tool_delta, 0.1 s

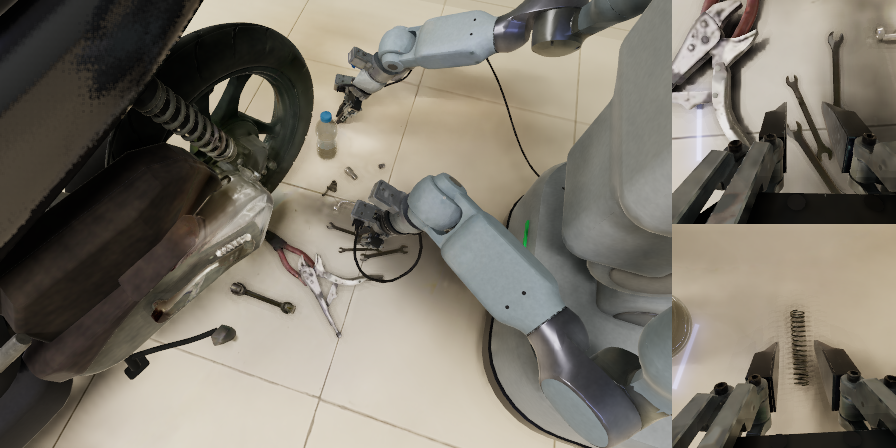R 6 933 843, -50 87 2, 5 1 100, 28. L 55 855 401, -40 90 19, 36 -3 93, 26. Camera 956, 0 89 46, 100 0 0

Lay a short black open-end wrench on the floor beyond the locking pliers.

R507502466499501500501 L500536539503487501499
